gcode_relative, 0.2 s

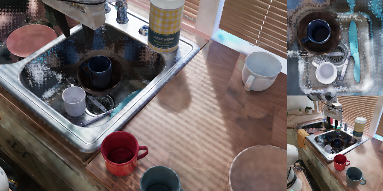R 467 129 176, -1 -1 -100, -2 -100 1, 79. Camera 75 -394 716, 50 38 -78, 61 -79 0

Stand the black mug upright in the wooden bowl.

M2
